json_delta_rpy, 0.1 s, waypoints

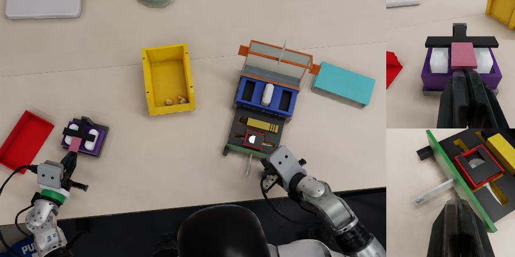R 216 -166 45, 63 42 -65, 55 -84 -1, 0. L 319 287 57, 87 -42 -26, -44 -90 -1, 0. Camera 92 33 930, 26 -5 -96, -18 -98 0

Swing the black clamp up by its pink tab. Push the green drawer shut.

{"right": {"position": {"x": 16.1, "y": -7.4, "z": -10.2}, "rotation": {"roll": -0.5, "pitch": -0.7, "yaw": 0.3}}, "left": {"position": {"x": 2.8, "y": -3.2, "z": 10.7}, "rotation": {"roll": 0.6, "pitch": 1.5, "yaw": 0.6}}}
